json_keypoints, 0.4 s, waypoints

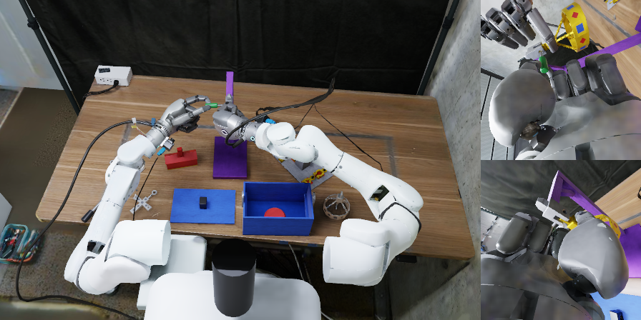R 577 95 297, 91 8 -40, 9 -100 1, 17, tips 13 -146 236, 16 -175 240, 17 -136 140, 37 -141 133, 51 -143 120. L 569 159 325, 14 -98 16, 94 8 -33, 13, tips -33 151 235, -32 172 236, -8 145 143, 13 145 141, 30 153 122. Camera -339 -14 1292, 59 5 -81, 9 -100 1
{"right": {"points": [467.6, 85.9, 344.9, 575.5, 113.8, 296.8, 578.9, 76.6, 297.2], "thumb": [12.5, -145.7, 236.0], "index": [16.1, -175.3, 239.7], "middle": [16.8, -136.0, 139.7], "ring": [36.6, -140.5, 132.6], "little": [51.0, -143.0, 119.8]}, "left": {"points": [552.1, 276.6, 305.7, 584.5, 160.7, 319.8, 553.0, 158.0, 330.8], "thumb": [-33.0, 151.2, 234.7], "index": [-31.9, 171.9, 235.6], "middle": [-7.9, 144.7, 142.7], "ring": [12.6, 144.7, 140.7], "little": [29.7, 152.7, 122.1]}}

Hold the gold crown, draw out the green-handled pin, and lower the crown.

{"right": {"points": [467.1, 86.6, 347.4, 576.0, 106.4, 299.9, 577.8, 86.5, 300.0], "thumb": [12.4, -145.5, 236.1]}, "left": {"points": [551.5, 289.0, 306.2, 578.4, 172.8, 322.4, 559.6, 171.0, 328.9], "index": [-31.8, 171.7, 235.5], "ring": [12.6, 144.7, 140.8]}}
